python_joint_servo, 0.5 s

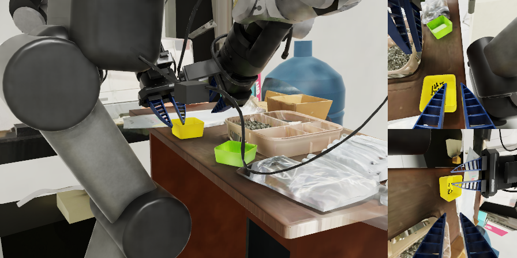R joints -18 -58 57 -130 130 -35 -22, 202 -1 86, 9 73 -67, 8 67 74, 25. L joints 14 43 -21 -119 -103 -62 0, 148 77 35, -4 -76 -65, -98 14 -11, 25. Camera -297 -723 267, 51 82 -26, 85 -53 0
right.servo_j([-0.314, -1.019, 0.986, -2.268, 2.270, -0.609, -0.387])
right.gripper.move(0.025)
left.servo_j([0.250, 0.743, -0.371, -2.071, -1.801, -1.082, -0.005])
left.gripper.move(0.025)

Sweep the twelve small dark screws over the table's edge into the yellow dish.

right.gripper.move(0.026)
left.servo_j([0.356, 0.926, -0.142, -2.199, -1.568, -1.148, 0.010])
left.gripper.move(0.026)
